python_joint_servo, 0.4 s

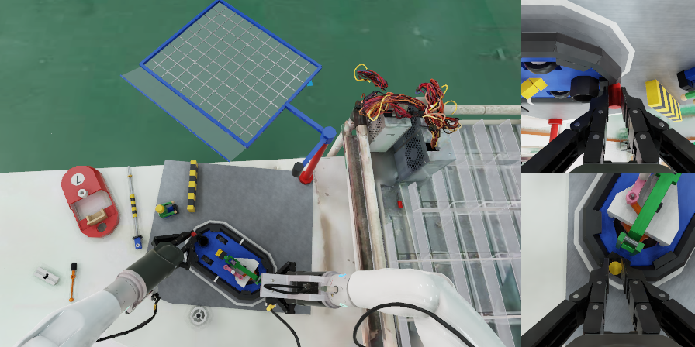R joints 97 -72 -96 31 -60 -60 4, 454 -28 51, 2 49 -87, 100 -4 0, 13. L joints -87 56 93 -62 94 16 104, 578 177 48, 55 -35 -76, 53 85 0, 13. Camera 447 23 918, 34 -3 -94, 3 -100 4
right.servo_j([1.698, -1.259, -1.676, 0.549, -1.041, -1.044, 0.072])
right.gripper.move(0.013)
left.servo_j([-1.512, 0.972, 1.632, -1.082, 1.643, 0.275, 1.823])
left.gripper.move(0.013)

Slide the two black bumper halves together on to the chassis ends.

right.servo_j([1.698, -1.273, -1.675, 0.514, -1.032, -1.063, 0.057])
right.gripper.move(0.028)
left.servo_j([-1.511, 0.972, 1.632, -1.082, 1.643, 0.274, 1.823])
left.gripper.move(0.028)
